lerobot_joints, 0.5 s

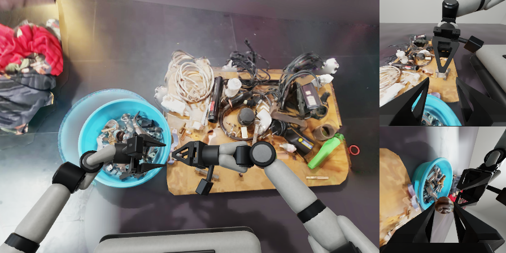R joints -18 40 -35 -97 -72 -51 -6, 416 -6 180, 13 86 -50, 0 51 86, 37. L joints -9 46 -29 -101 23 -7 -63, 415 43 197, -1 -95 -30, -100 1 1, 56. Camera 262 -2 891, 33 -5 -94, -4 -100 4
{"right_j1.pos": -18.0, "right_j2.pos": 40.2, "right_j3.pos": -35.2, "right_j4.pos": -97.3, "right_j5.pos": -72.1, "right_j6.pos": -50.8, "right_j7.pos": -6.1, "right_grip.pos": 42, "left_j1.pos": -9.2, "left_j2.pos": 46.0, "left_j3.pos": -28.8, "left_j4.pos": -101.0, "left_j5.pos": 23.1, "left_j6.pos": -7.4, "left_j7.pos": -63.0, "left_grip.pos": 63}

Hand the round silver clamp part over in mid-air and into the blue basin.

{"right_j1.pos": -18.0, "right_j2.pos": 40.2, "right_j3.pos": -35.1, "right_j4.pos": -97.5, "right_j5.pos": -72.1, "right_j6.pos": -50.7, "right_j7.pos": -6.0, "right_grip.pos": 0, "left_j1.pos": -9.3, "left_j2.pos": 42.0, "left_j3.pos": -30.2, "left_j4.pos": -99.9, "left_j5.pos": 19.6, "left_j6.pos": -6.2, "left_j7.pos": -61.3, "left_grip.pos": 64}
